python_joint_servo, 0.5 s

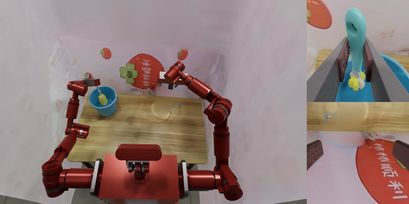R joints -124 -100 144 -56 -35 -77 51, 563 -141 391, 37 9 -92, -1 100 10, 94. L joints -142 -85 105 -86 -13 89 -20, 691 374 261, 71 -13 -69, -3 -99 16, 15. Camera -159 -37 1264, 56 -1 -83, 1 -100 2
right.servo_j([-2.156, -1.754, 2.515, -0.972, -0.603, -1.340, 0.891])
right.gripper.move(0.094)
left.servo_j([-2.477, -1.490, 1.832, -1.497, -0.233, 1.549, -0.349])
left.gripper.move(0.015)

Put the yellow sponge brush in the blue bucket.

left.servo_j([-2.458, -1.488, 1.831, -1.494, -0.234, 1.534, -0.345])
left.gripper.move(0.000)
